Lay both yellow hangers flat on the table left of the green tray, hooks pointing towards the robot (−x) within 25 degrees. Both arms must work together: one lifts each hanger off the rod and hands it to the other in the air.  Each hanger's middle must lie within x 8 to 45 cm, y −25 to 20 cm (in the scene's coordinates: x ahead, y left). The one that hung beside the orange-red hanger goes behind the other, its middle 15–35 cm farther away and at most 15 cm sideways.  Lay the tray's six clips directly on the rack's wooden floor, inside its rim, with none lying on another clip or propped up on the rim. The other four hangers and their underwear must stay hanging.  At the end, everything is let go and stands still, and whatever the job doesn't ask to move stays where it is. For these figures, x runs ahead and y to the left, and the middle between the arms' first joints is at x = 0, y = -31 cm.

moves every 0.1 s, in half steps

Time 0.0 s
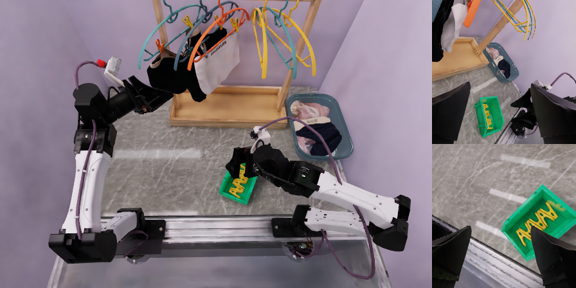C559 R523684342451555568587534536086 L466628372572497569551435444086

R506482513504504499487
R511464528509508495487
R525418566521518490477
R534368598534526487485
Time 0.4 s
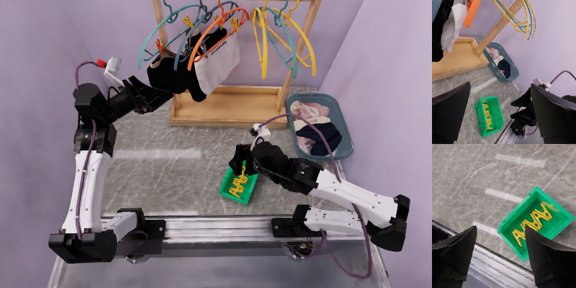C559 R524681346456555571590530533065 L466628372572497569551435444086

R544326625547534484476
R552314632551536480485
R564318630550538473490
R573322627548540470500
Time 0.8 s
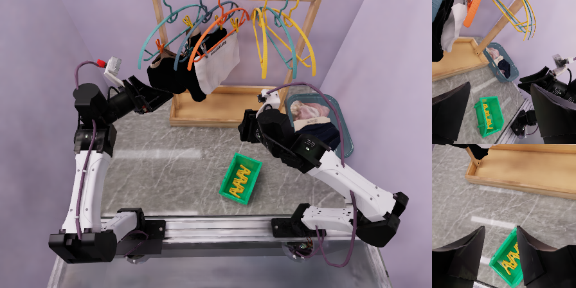C559 R530656367473540587596518522046 L466628372572497569551435444086

R576326616545540469500
R580330608543540471500
R568364579534534476500
R555394555527526482500
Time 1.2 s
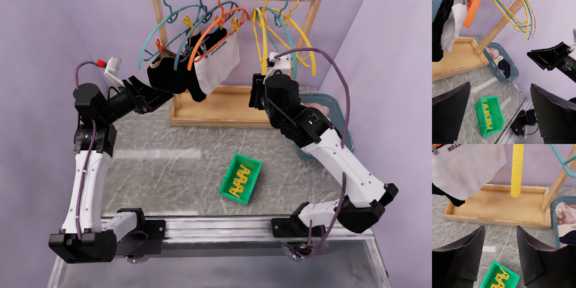C559 R538636383491527596600505508046 L466628372572497569551435444086

R536430527518516487500
R520448511513510494500
R514458504511506498500
R511462501511506501500
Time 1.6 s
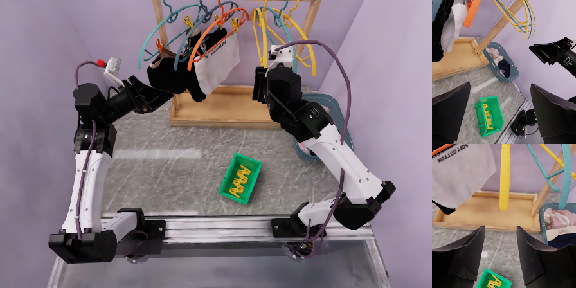C559 R542632386498524597600498502046 L466628372572497569551435444086

R510464502510506502500
R510464502510506502500
R506468500508504503500
R503478500507502502500
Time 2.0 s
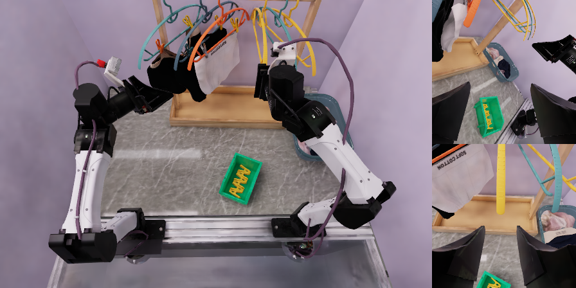C559 R543629386500521598600498500046 L466628372572497569551435444086

R500490500
R498496501
hold
hold
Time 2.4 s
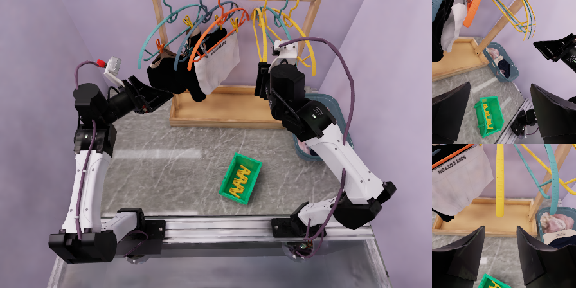C559 R543627387501519598600499500046 L466628372572497569551435444086

hold
R497504500
R499504498
R499504498
R499504498
R499504498
R499504498
R497508515
R496512532498500501500
R495520562
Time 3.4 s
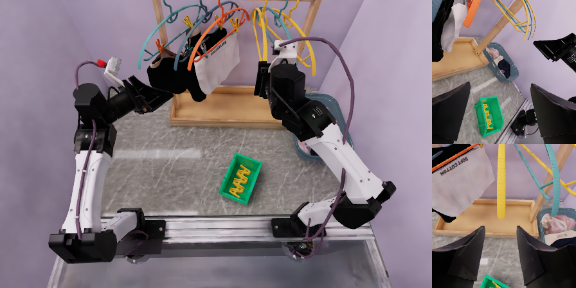C559 R543627388500519598600500500046 L466628372572497569551435444086

R491528587497498503500
R490528593
R486518585
R488496566504494505500
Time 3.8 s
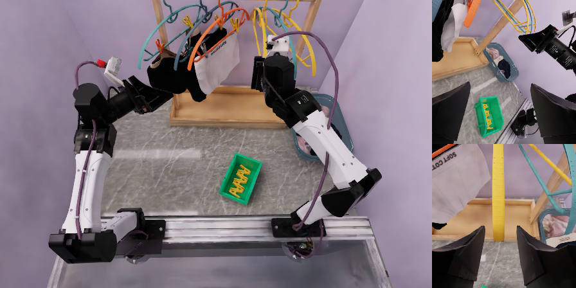C559 R543635400502524597600498498046 L466628372572497569551435444086

R490480556508494506500
R493472535508496506500
R496476520507496505500
R498480510505498503500
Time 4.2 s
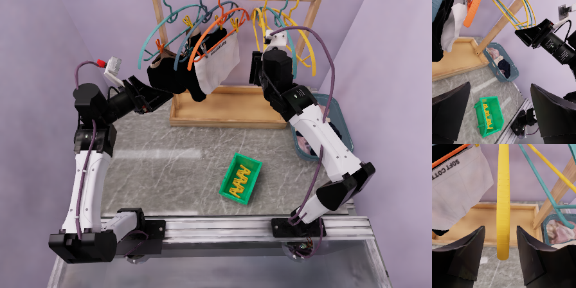C559 R542635406500522597600499500046 L466628372572497569551435444086

R499482508505498503500
R501482507505500503500
R501482507
R502486506504500502460
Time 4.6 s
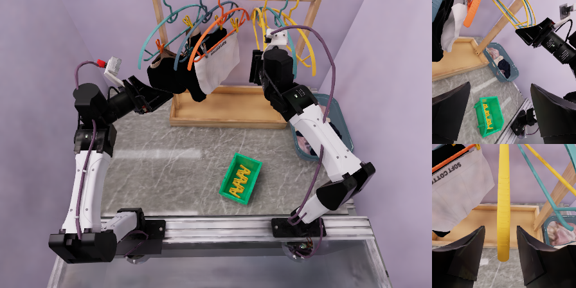C559 R541634406500521598600500500046 L466628372572497569551435444086

R502490506503500503460
R500488506503500500468
R498480504503500500491
R499468493503500500491
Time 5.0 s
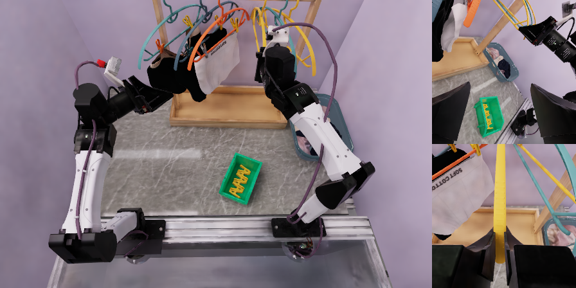C559 R542631407500519598600501500010 L466628372572497569551435444086

R498462483504500499491
R501464473
R505470469503500497491
R504486470
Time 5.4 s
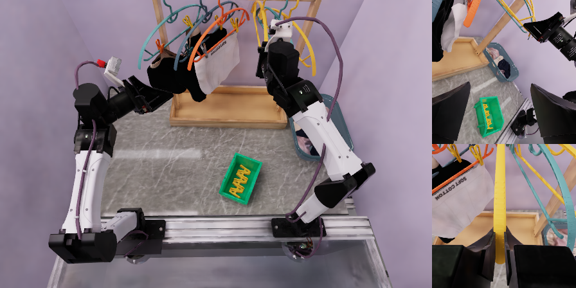C559 R542626406499517599600502501010 L466628372572497569551435444086

R505492475
R507490478
R509490479
R509488479
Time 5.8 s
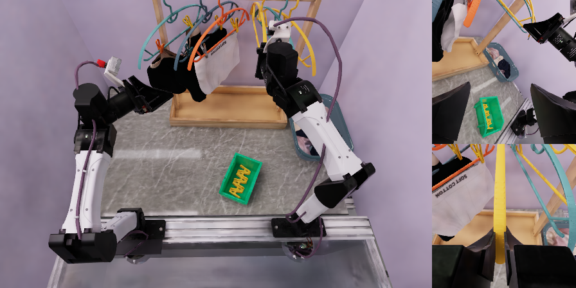C559 R541626406499517598600500501010 L466628372572497569551435444086

R510488481
R510486484
R509488489
R503494495
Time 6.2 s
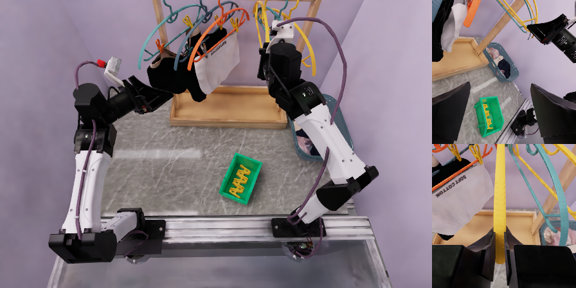C559 R543624403500516599600500500010 L466628372572497569551435444086

hold
R495508504
R497508505
R497506505
R497506505
R497506505
R497506505
R497506505
R497506505
R495502491
R496496477
R498492449
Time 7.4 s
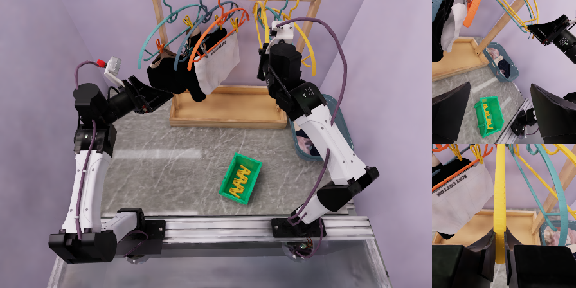C559 R542624402499517599600500501010 L466628372572497569551435444086

R502486422
R515488398500500497491
R530498385502500493491
R553548383496490471491 L503508500493498501491
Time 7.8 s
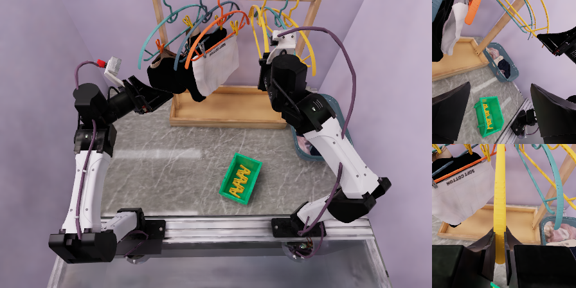C559 R541622388495516599600498505010 L466628372572497569551435444085

R566592390492480451491 L504516502486496502491
R572636409487464424491 L511542504464492502485
R565650426488450410491 L516562507447488503491
R549660450489438401491 L523586512422484504486
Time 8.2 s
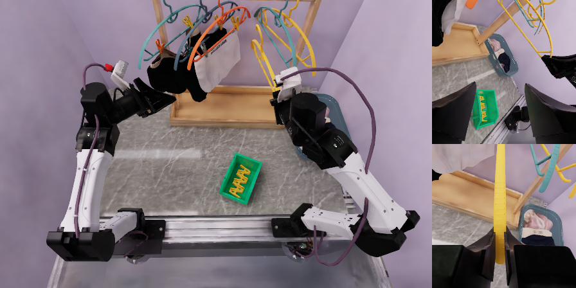C559 R554640372487524596592467521010 L468635372571510570552426457068

R536666469489430396491 L526604515405482503491
R507658484496422398491 L525620510389478503486
R486652493502414401491 L525632502382476504491
R461636497516406408491 L524632485380472508486
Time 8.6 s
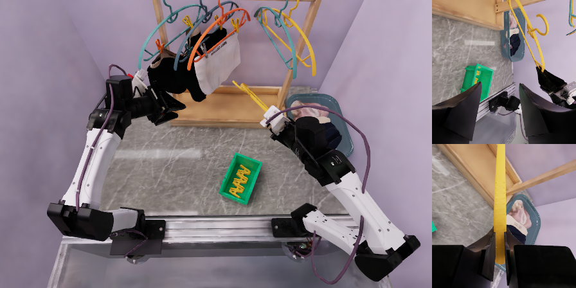C559 R561665368474542587554432549010 L474653375566546560556417503052

R442618500527398418491 L525626474381472512491
R420590495544392431491 L523620462385468520485
R404570490554388443491 L522616458387466526491
R391544480564386458491 L516612457390464531494
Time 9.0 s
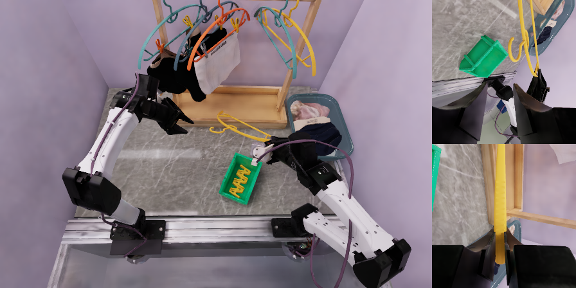C559 R553684367450547573500416554010 L479673372554578531559438552037

R382528470568384468491 L513608460392464537500
R393510468561398479491 L506588474408466537500
R408502466552414487491 L504570480421470534500
R437496475537442494491 L498542483443476525500
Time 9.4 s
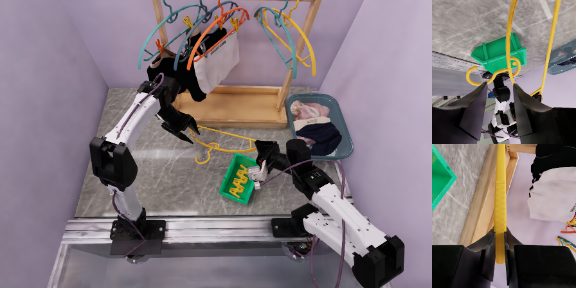C559 R541686364428539557472408527010 L483688371539592501558474577037

R462500483523464499491 L495520485459480520500
R480506486511480501491 L491504484475486514500
R488512489504488502491 L494494484484492509500
R492518491500492503491 L495492485490496506500
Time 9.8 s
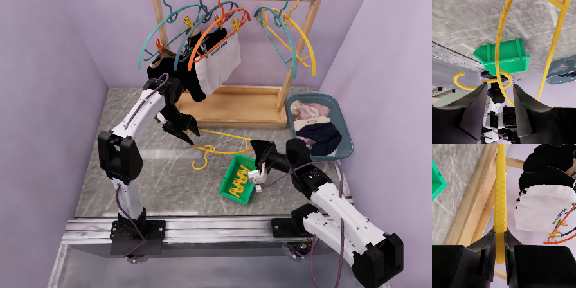C559 R536684363421534551468406513010 L482691371533594491553489584037

R495520491497494503491 L497492487491498505500
R496518493496496501491 L498492489493498504500
R499508496 L497494490493498504500
L498496491493498504500
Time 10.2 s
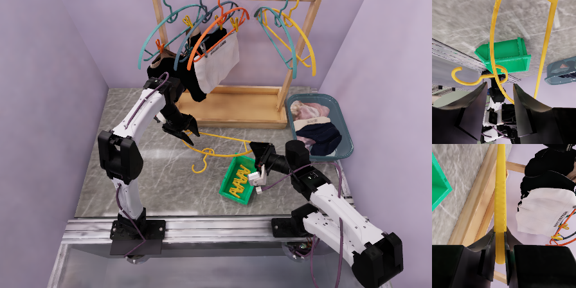C559 R535686362420535549468406514010 L482691370533594490553490584037

L499498493494498502500
L499498496
hold
hold
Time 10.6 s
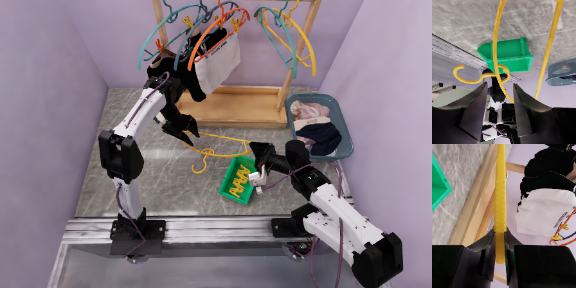C559 R535686362419534548468406514010 L482690369531594488552494585037

hold
hold
hold
hold
hold
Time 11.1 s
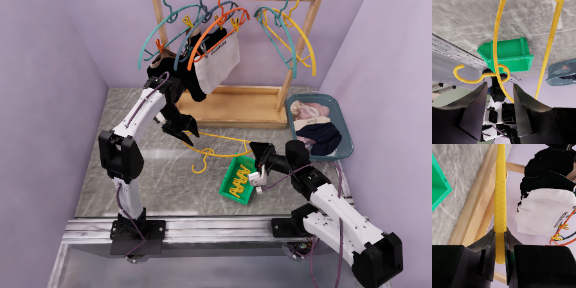C559 R535686362419534548468406514010 L482690369531594488552494585037

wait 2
L503506497
L505512493
L510532484502500496500
L513550473502500493500
L519560470502500493500
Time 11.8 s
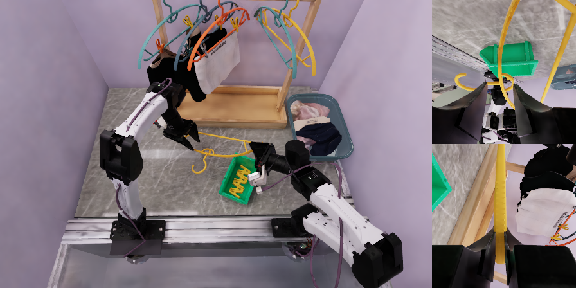C559 R535686362419534548468406513010 L482695367531594485552496585037

L528552481508500491500
L532540494512500490500
L530538498511498491500
L521520500508498491500
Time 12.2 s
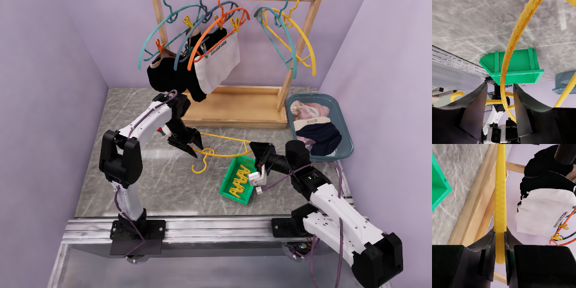C559 R535686362419534548468406514010 L486705364531594486553495585037

L513504502506498492500
L507494499506498492500
L506494495505500493500
L503494492503500495500
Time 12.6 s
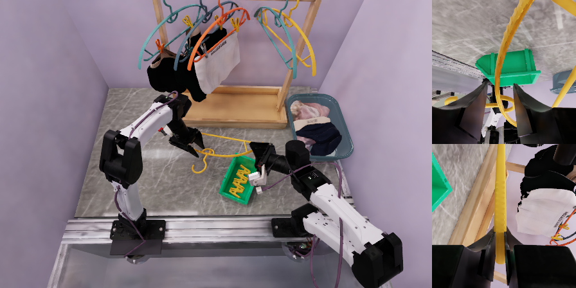C559 R535686362420534548468406514010 L487706365532594488552493585037

L502494490
L502494490500500494464
L503494495502500496464
L503498497500500497477
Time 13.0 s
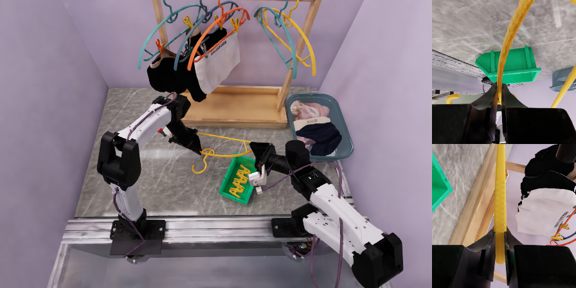C559 R535686362420535548468406514010 L487705364534593489552491585005

hold
hold
hold
R500500500500500500536
R500500500500500500536
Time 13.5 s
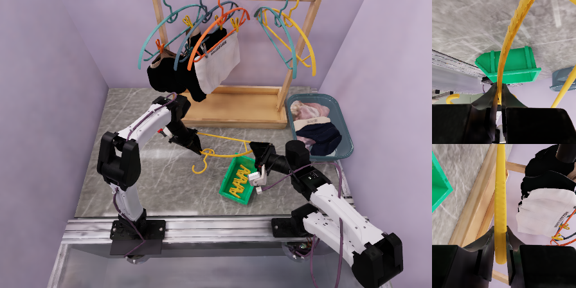C559 R535686362420535548468406514028 L487705364534593489552491585005

R500500500500500500531
hold
R510496494 L478506508500500503496
R519492489 L459512517501498504496
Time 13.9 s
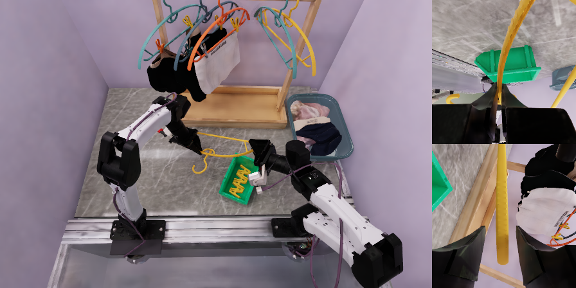C559 R536686362420534550468406514045 L487705364535593489552491585005

R543480476 L413534537503494513496
R554472464497498503500 L373556554504486523496
R559446483479508515500 L339578564506482534496
R552416505465518530500 L328592566507482542496
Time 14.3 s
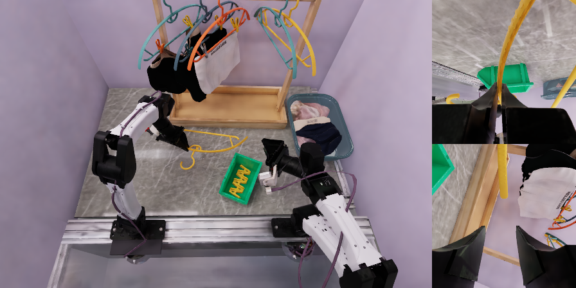C559 R548681361424532557474405519045 L470710371529595494544492589005

R550382536450532549500 L324600562505484546496
R552380558433542563500 L321604559504484547496
R562384566425550575500 L326600552504484547496
R566384567424556584500 L332594547504486544496
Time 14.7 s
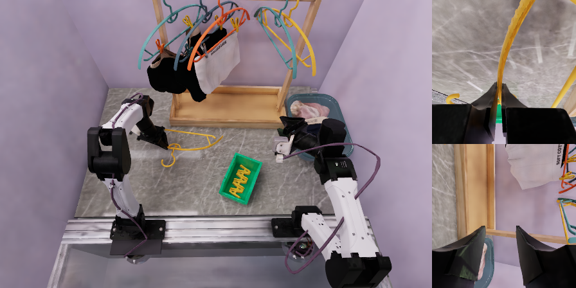C559 R560661372433528568508411544045 L446722380513599499535496594005

R573386561428558591500 L381588531503492534496
R577388555430560594500 L428586517500498524496
R584390552436558600500 L463580506497502515496
R590390549441558603500 L477574504496502511496
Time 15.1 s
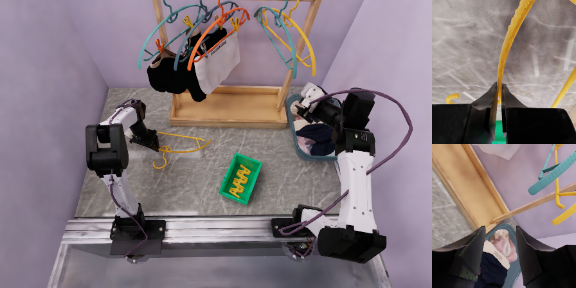C559 R576644384448524582559441555045 L436731382505600501532497595005

R586402548448552602500 L481554506496502511496
R576410545455546602500 L483538504498502510496
R547434533465532582500 L484526503498502510496
R527450522474522565500 L483524499495502510496
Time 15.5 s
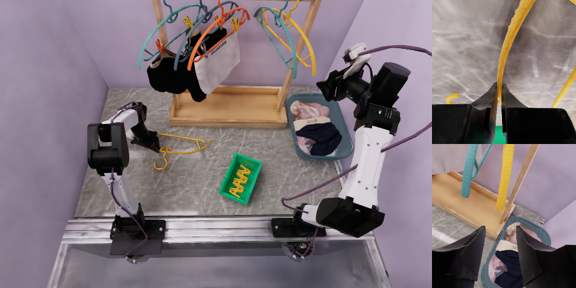C559 R590632392462520590590484541045 L436734383504600503532496595005

R501470507483508541500 L483522496495502510496
R494478500491502523500 L482522494492502509496
R492486497498498513500 L486520496494502508496
R492488497500498506500 L490514495494500505496
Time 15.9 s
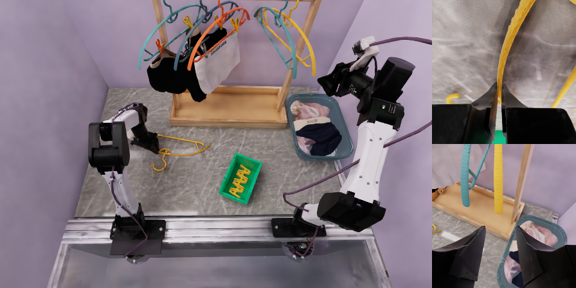C559 R590631393463521590592499539045 L435737382501600500533500594005

R492486497 L494504500
R493486498 L497496503
R495486497 L500496503
R496488498 L500496503
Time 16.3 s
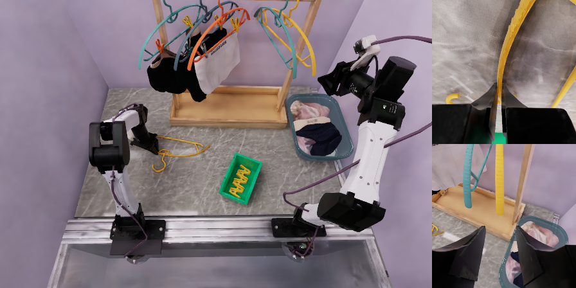C559 R590629392462520590592499539045 L434738382500600499533501594005

R497496500 L501496502
L501496502
L501496502
L501496502
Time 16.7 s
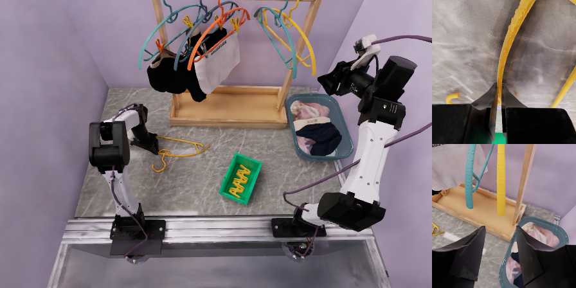C559 R589629392461520590592499539045 L434738382500600499533501594005

L501496502
L501496502
L500496503
R493502516 L501496504502500499524
R486506533 L501496504502500499524
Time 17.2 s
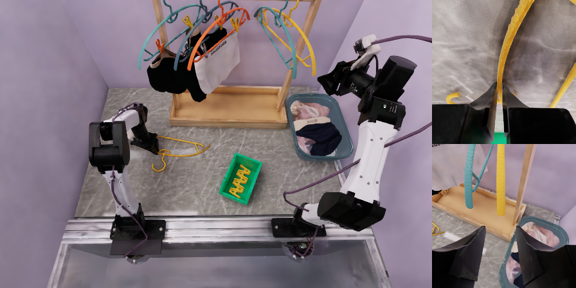C559 R589629393461520590592500540045 L434737382500600499533501594017

R474512559 L501498502502500499521
R467516578
R470510584504504499500 L502482499
R480502581507508499500 L502466499
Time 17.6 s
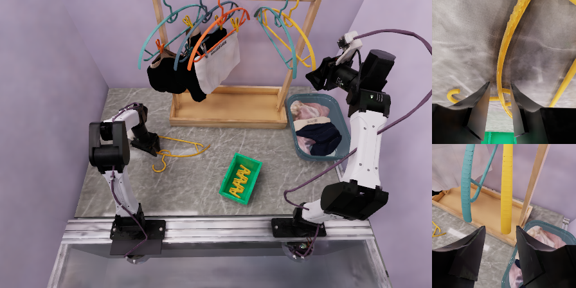C559 R583634401458523588590502543045 L434737382500600499533500594028

R488490569510510499500 L507432486
R489484557511510498500 L513400475
R493478538511508498500 L527366448503500500506
R498478523510506499500 L538346428503500500506
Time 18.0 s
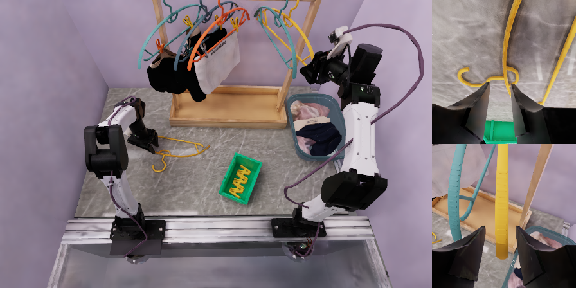C559 R580636410459523588591501542045 L435724379501600501533499594032

R502480514510506499500 L537370426500500500506
R503480510507506499500 L532402433
R502482509507506499500 L516450454493496501500
R502484509507504499500 L508482469490494501500
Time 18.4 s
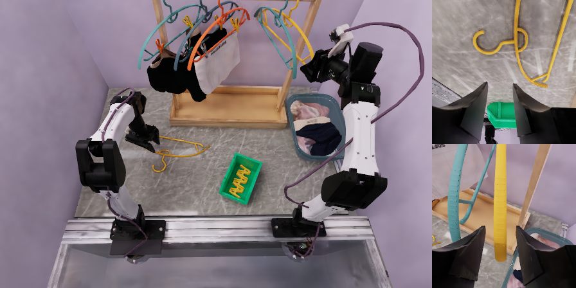C559 R581635411460522589591500541045 L440709372501600501535499594035

R501490507506504500460 L504494483494496500500
R500494506504502499460 L502494490
R498488504503500500469 L503494497
R497480503503500500492 L503496497
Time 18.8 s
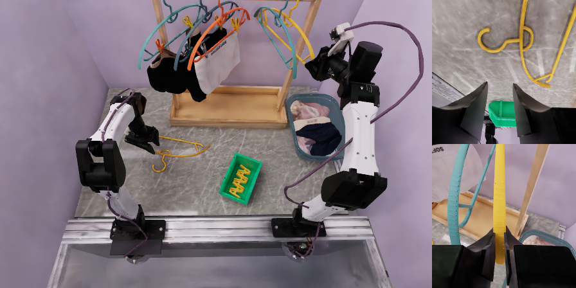C559 R581633412461520590592500540010 L440709370501600499534501594035

R502466493504500502492 L503496497
R506458482505500503492 L502496499
R509462474 L502496499
R512468468501498502492
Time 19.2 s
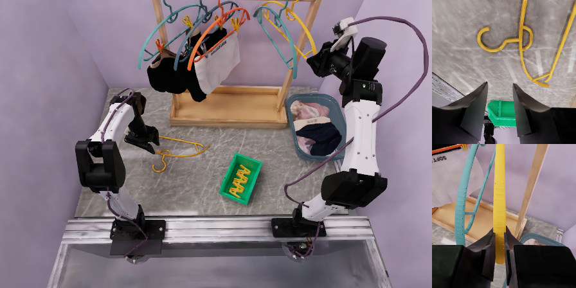C559 R581629411462518591592499539010 L440708370501600500533500594035

R508476472
R505480475
R501484480
R500484482
R500484482
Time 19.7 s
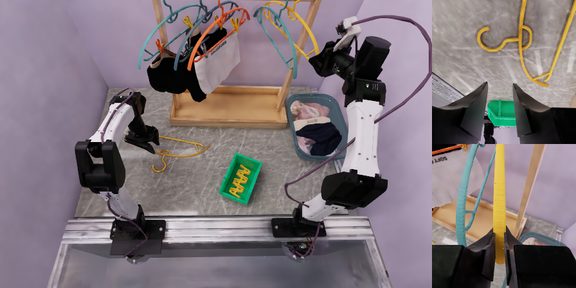C559 R582628410462518591592500539010 L440708370501600500533500594035

R500486482
R498486483
R497488484
R497490487
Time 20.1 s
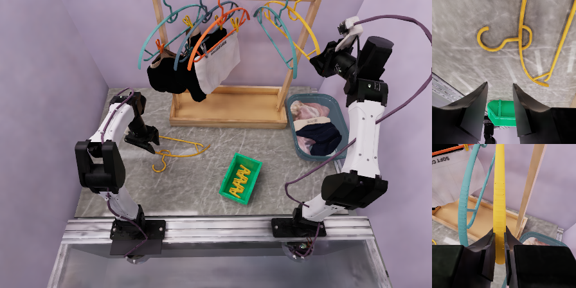C559 R582627409461518590592500540010 L440708370501600500533500594035

R497492490
R499496496
hold
R501506504
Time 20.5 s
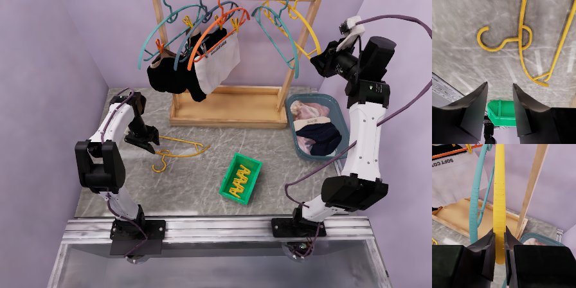C559 R582625407460516590591499541010 L440708370501600500533500594035

R502506506
R502506506
R502506506
R502506506
R502506506
R502506506
R502504506
R509502489
R515500474
R527496445
R530492416
R527542400487504500492
